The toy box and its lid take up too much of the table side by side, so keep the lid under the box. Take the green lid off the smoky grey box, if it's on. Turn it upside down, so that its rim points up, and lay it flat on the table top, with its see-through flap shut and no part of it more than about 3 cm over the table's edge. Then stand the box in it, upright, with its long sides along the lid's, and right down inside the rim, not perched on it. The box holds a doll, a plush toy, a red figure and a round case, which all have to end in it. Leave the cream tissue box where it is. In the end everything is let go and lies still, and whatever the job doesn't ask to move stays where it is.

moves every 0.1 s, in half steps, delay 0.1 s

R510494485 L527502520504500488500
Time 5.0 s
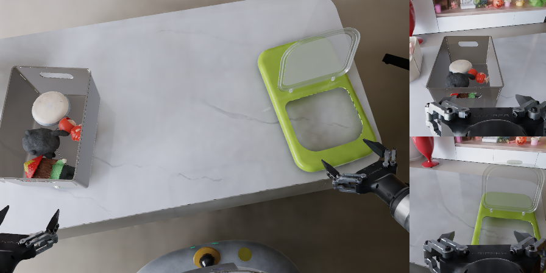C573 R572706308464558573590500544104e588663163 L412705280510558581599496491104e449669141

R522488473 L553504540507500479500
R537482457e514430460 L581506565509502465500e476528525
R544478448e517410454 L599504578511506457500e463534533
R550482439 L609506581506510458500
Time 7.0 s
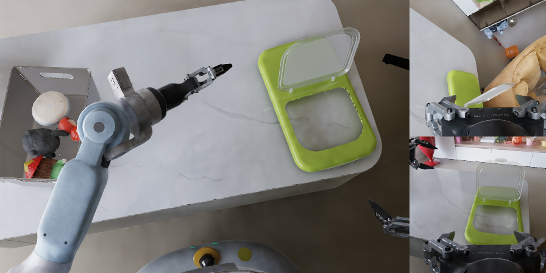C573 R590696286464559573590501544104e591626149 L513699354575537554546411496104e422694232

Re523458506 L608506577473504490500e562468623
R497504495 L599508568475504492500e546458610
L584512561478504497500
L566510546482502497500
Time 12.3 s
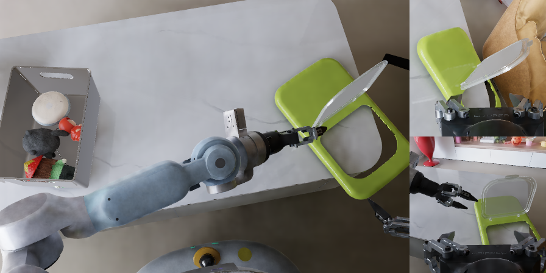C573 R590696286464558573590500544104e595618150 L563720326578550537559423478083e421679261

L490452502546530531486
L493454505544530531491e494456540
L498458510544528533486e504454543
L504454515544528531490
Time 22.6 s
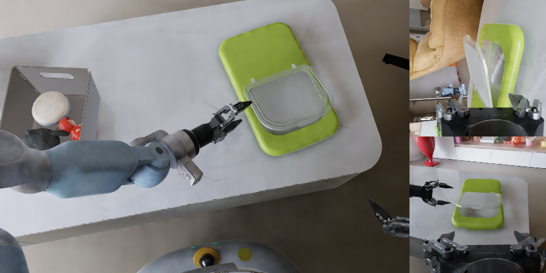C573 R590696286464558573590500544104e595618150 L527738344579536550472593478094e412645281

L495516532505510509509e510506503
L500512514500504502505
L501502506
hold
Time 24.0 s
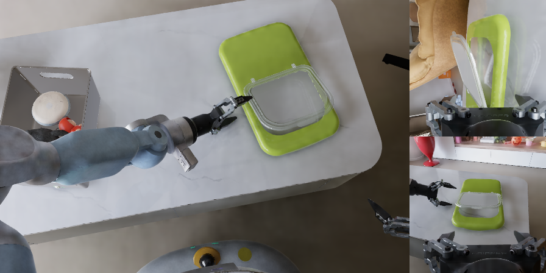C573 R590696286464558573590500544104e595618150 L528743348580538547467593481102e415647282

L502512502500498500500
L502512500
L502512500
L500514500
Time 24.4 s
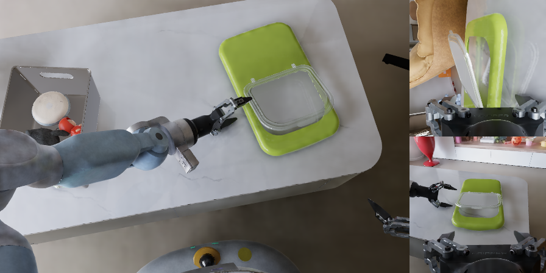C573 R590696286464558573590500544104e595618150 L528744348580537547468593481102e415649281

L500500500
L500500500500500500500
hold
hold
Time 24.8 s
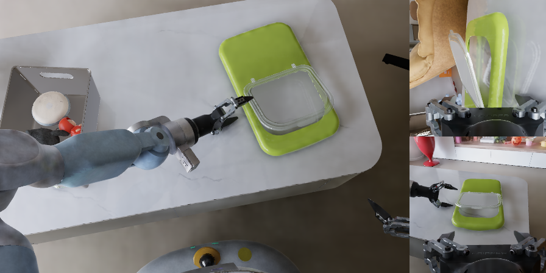C573 R590696286464558573590500544104e595618150 L528744348580537548469593481102e416650281

L507500505
L515500508498500502500
L526500514
L532500519
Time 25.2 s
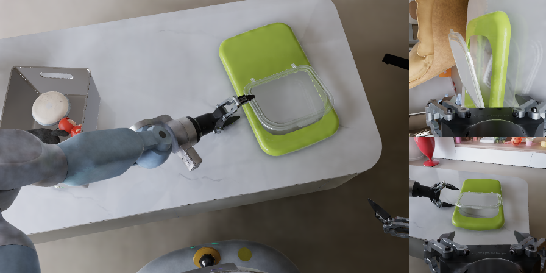C573 R590696286464558573590500544104e595618150 L530744350580537547468593480102e417650282

L531500521e518522499
L529500521e517524494
L528500518
L528500516
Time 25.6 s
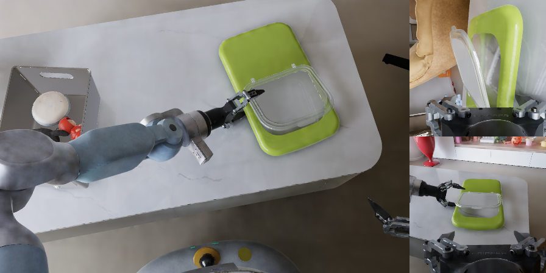C573 R590696286464558573590500544104e595618150 L537744353580538547468593480102e421653282

L518500513
L512500512
L509500507e502518490
L507500505e498520488
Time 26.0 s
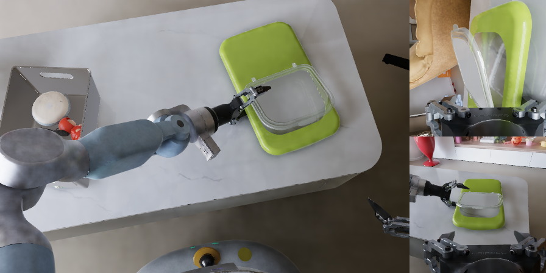C573 R590696286464558573590500544104e595618150 L541744355580538547468593481103e425654283

L501500504498498498460
L499500504500500500460
L500498502500500500460
L500498502500500500460
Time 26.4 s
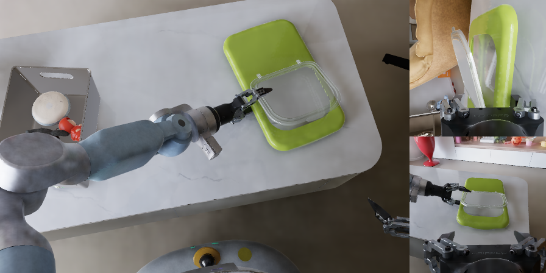C573 R590696286464558573590500544104e595618150 L541745356580538547468593480063e424657282

L500498502500500500460
L500498502500500500460
L500498500500500500465
L498504500500500500471
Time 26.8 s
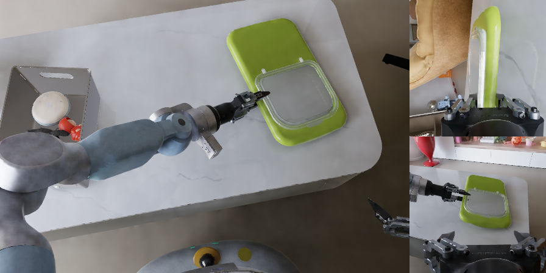C573 R590696286464558573590500544104e595618150 L541744356580537547468593480030e424656282

L498504498500500500471
L498504498500500500471
L498504498
L498504498
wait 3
L500478500503500496490
L500454500505498491490
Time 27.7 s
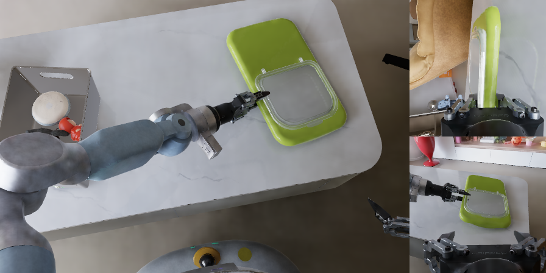C573 R590696286464558573590500544104e595618150 L541744356580537547469593481029e424657281

L509420507511498481490
L519400511514500476474e476508484
L528394518516500476477e484512485
L535390522514500474478
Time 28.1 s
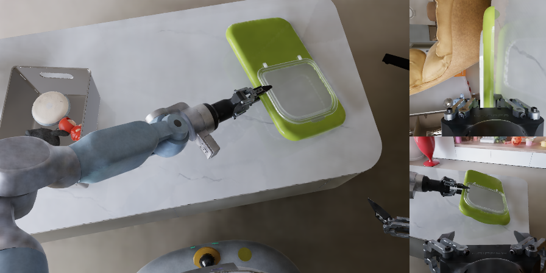C573 R590696286464558573590500544104e595618150 L542731357583525550479597487021e419656280

L528376514505500481480
L515366508498498488483
L507348507495498491485e446460494
L510344500493500491486e449464488
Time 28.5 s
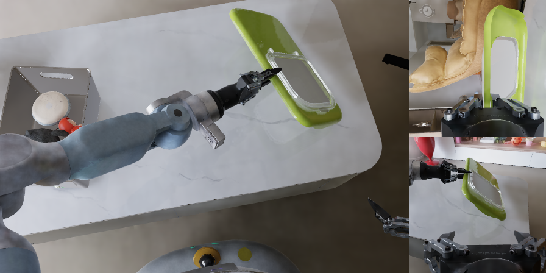C573 R590696286464558573590500544104e595618150 L545710359584517551488598487014e415653279

L501346496478494483486
L493358493465490476486
L486392486460488474490
L482418483458486473490
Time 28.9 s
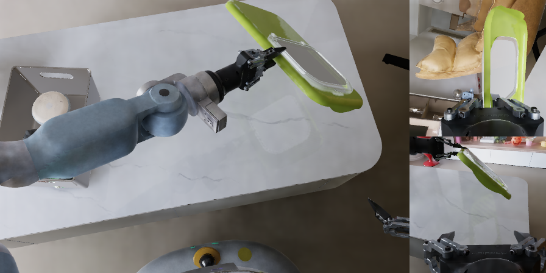C573 R590696286464558573590500544104e595618150 L542685358582520553502593462014e404648275

L476448482457484475490e471524463
L476458482457482475490e476534460
L474470482458480473490
L472474482460480472490
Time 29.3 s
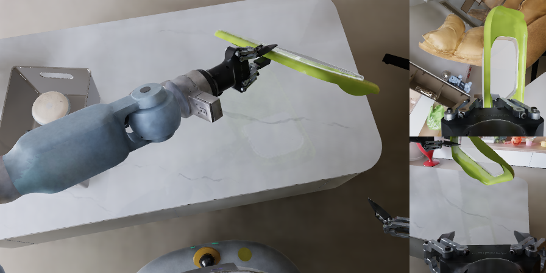C573 R590696286464558573590500544104e595618150 L536680354578526556523573435014e398651268

L470484483460478472490
L470486485460478472490
L470490483462478472490
L466494487462476472490e495546453
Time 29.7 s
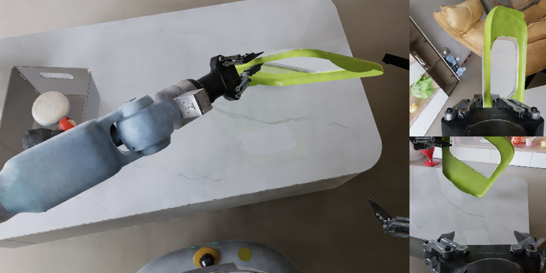C573 R590696286464558573590500544104e595618150 L530682351575530560543547423014e395657261

L466500485462474472490e498550449
L466500485462474470490
L466502485464474470490
L463506488464472470490
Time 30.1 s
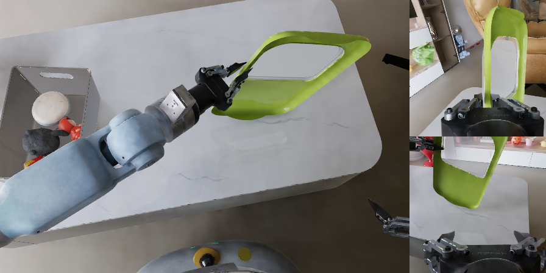C573 R590696286464558573590500544104e595618150 L522685347569535564565508425014e394667249

L466510487464472470490
L464514486466472471490
L464516486466470469490e498522457
L464518486466468469490e498518457
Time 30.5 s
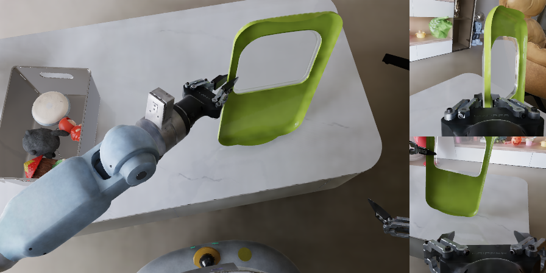C573 R590696286464558573590500544104e595618150 L515691344564539566577478439014e395673241

L464520486468470469490
L464524486468470469490
L461530490468468469490
L463530488469466467490
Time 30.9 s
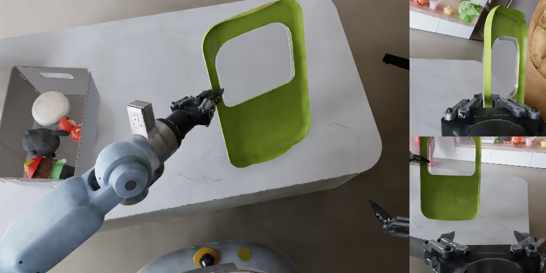C573 R590696286464558573590500544104e595618150 L508698341558543569579449466014e395677231

L463536488469466467490
L465540489471468467490
L465548491471466467490e529532442
L463556490470464469490e536534439
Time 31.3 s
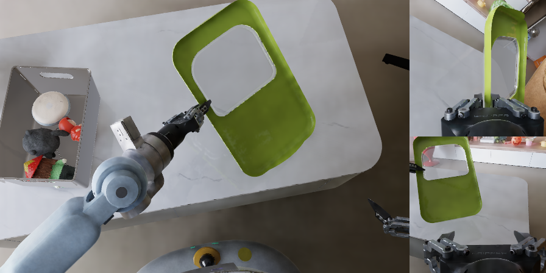C573 R590696286464558573590500544104e595618150 L501708337552547571568427499014e398682220

L465566489471464467490
L465572491471464467490
L467588493473466468490
L468598495475466468490
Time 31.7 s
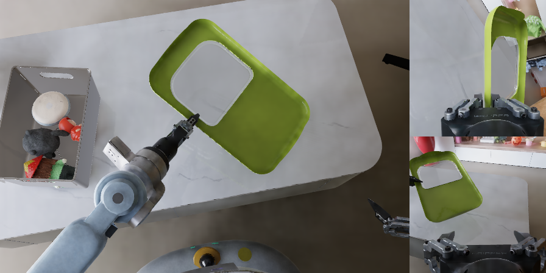C573 R590696286464558573590500544104e595618150 L494725334545552573543416533014e406689208

L472602496477472476490e553528456
L480592499482478483490e554526466
L489566504490486488490
L489550506495490493490
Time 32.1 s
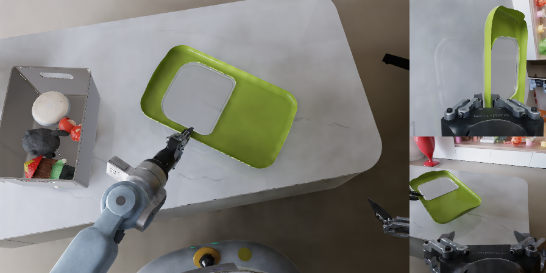C573 R590696286464558573590500544104e595618150 L490743333542556572526417549014e413693201

L493532509497494493490
L495526505497496495490
L495514509
L497508508500496498490
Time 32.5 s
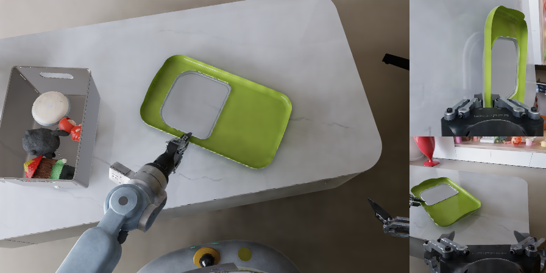C573 R590696286464558573590500544104e595618150 L489751332541556572522418552014e416694200

L499502508
L497498508
L497494510
L497494508
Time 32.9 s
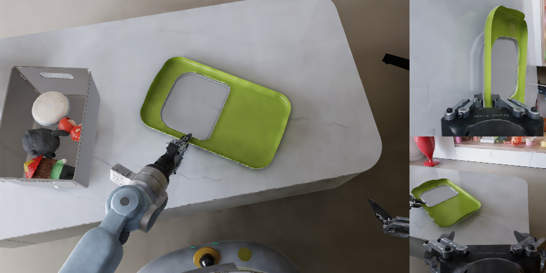C573 R590696286464558573590500544104e595618150 L490752332541556572521418553014e416694200

L497494508
L497494508
L497494508
L497494508
L497494506
L499496504
hold
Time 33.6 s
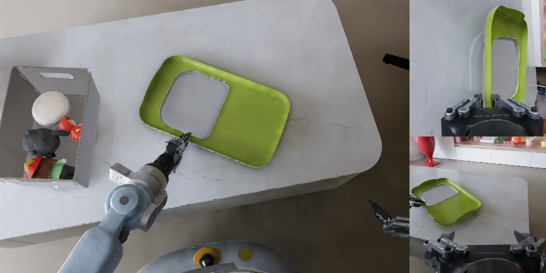C573 R590696286464558573590500544104e595618150 L489752333540556572521417553014e416694200

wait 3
L500492500500500498516
L498484500500500498516
L497482495500500500531
L495486491500500502521
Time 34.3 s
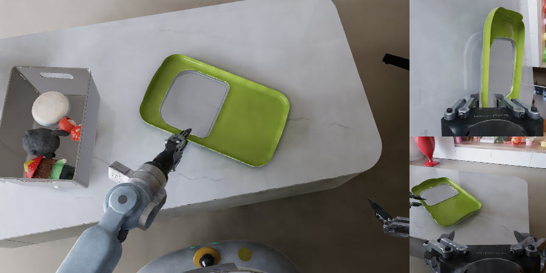C573 R590696286464558573590500544104e595618150 L489749334541555573520417552029e416694200

L487490478498500500522
L479494464498500500512
L470490447500500502507
L467484436
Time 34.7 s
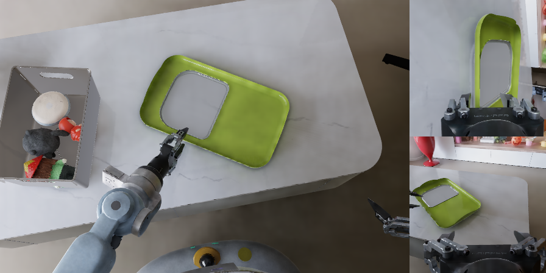C573 R590696286464558573590500544104e595618150 L486746329540555573520417552054e412691195

L464458432
L464432432
L474414447e470458445
L482416459e481468455
